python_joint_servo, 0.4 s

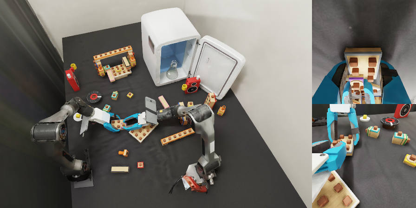R joints 8 116 -51 -79 -62 169, 256 105 42, -2 94 -35, 100 1 -1, 29. L joints 75 96 -49 -37 55 70, 273 157 19, 1 -50 -87, 100 2 0, 61. Camera -191 -45 1030, 51 -3 -86, -3 -100 1
right.servo_j([0.148, 2.022, -0.895, -1.370, -1.080, 2.949])
right.gripper.move(0.029)
left.servo_j([1.301, 1.675, -0.853, -0.653, 0.952, 1.214])
left.gripper.move(0.061)

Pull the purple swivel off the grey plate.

right.servo_j([0.140, 1.956, -0.922, -1.326, -1.190, 2.974])
right.gripper.move(0.000)
left.servo_j([1.304, 1.680, -0.846, -0.649, 0.940, 1.217])
left.gripper.move(0.021)
